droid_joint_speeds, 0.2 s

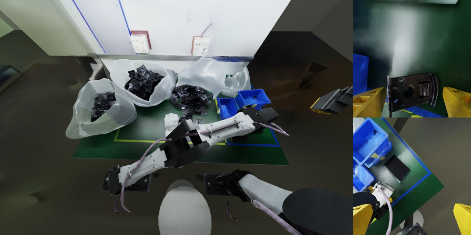R joints -53 76 98 -85 -7 -11, 181 -434 301, 37 -28 -89, -63 -77 -2, 94. L joints -67 153 142 -61 -8 12, 252 -297 20, 26 -23 -94, -95 -24 -20, 66. Camera 43 -1 536, 48 3 -88, 4 -100 -1

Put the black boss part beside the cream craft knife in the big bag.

[0.00, 0.00, 0.00, 0.00, 0.00, 0.00, 0.00, 0.00, 0.02, 0.02, -0.01, -0.01, 0.01, 0.36]
